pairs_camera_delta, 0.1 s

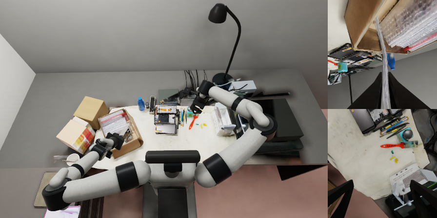R 199 -13 1066, -7 47 88, 52 -74 43, 89. L -262 165 1107, 19 -18 97, -88 -46 9, 10. Camera 1226, -1 -52 -85

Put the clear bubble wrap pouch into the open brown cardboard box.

R: position x=+0 y=+0 z=+0 grip=+1 | L: position x=-30 y=-4 z=+13 rotation rx=-1.2 ry=-0.6 rz=-0.3 grip=-10
